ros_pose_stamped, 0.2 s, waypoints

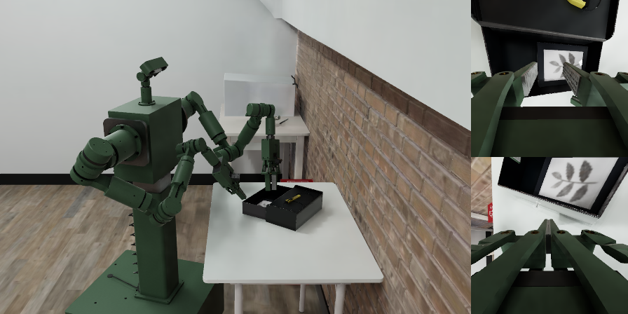R 423 127 52, 38 45 -81, 17 -89 -42, 0. L 539 182 86, 12 -34 -93, -31 -90 29, 46. Base. Head 0 50. Camera 932 -1601 893, -28 90 -34, 95 30 0
right_pose: {position: {x: 0.4233, y: 0.1269, z: 0.0516}, orientation: {x: -0.950, y: -0.040, z: -0.208, w: 0.230}}
right_gripper: {position: 0.0000}
left_pose: {position: {x: 0.5394, y: 0.1820, z: 0.0855}, orientation: {x: 0.972, y: -0.147, z: 0.086, w: 0.162}}
left_gripper: {position: 0.0463}
base: {forward: 0.0000, left: 0.0000, turn_left: 0.000}
head: {pan: 0.000, tilt: 0.871}

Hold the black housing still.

right_pose: {position: {x: 0.4237, y: 0.1283, z: 0.0512}, orientation: {x: -0.950, y: -0.041, z: -0.208, w: 0.231}}
left_pose: {position: {x: 0.5393, y: 0.1824, z: 0.0912}, orientation: {x: 0.972, y: -0.146, z: 0.086, w: 0.162}}
left_gripper: {position: 0.0370}
base: {forward: 0.0001, left: 0.0001, turn_left: -0.001}
head: {pan: 0.000, tilt: 0.869}
